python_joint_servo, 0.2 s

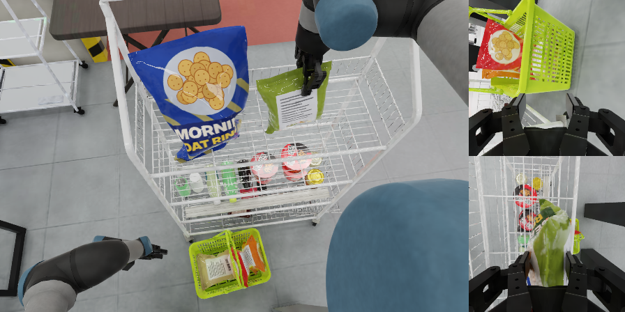R joints -191 -75 93 -102 -91 79, 572 -226 1097, -11 0 -99, -99 -1 11, 42. L joints -165 43 35 -130 -138 210, 374 301 200, -20 -82 -53, -15 56 -81, 50. Camera 152 1 1651, 42 -7 -91, -15 -99 1
right.servo_j([-3.330, -1.308, 1.621, -1.781, -1.592, 1.374])
right.gripper.move(0.042)
left.servo_j([-2.877, 0.751, 0.605, -2.272, -2.413, 3.661])
left.gripper.move(0.050)

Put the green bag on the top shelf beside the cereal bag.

right.servo_j([-3.327, -1.273, 1.590, -1.782, -1.581, 1.367])
right.gripper.move(0.043)
